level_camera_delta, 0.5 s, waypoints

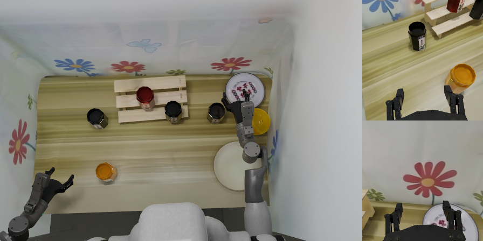R 207 1291 428, -16 21 96, 99 -1 17, 72. L -452 1297 112, 27 59 76, 94 0 -34, 72. Camera 1502, 0 97 24, 100 0 0

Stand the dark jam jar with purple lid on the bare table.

R457570398465495495500
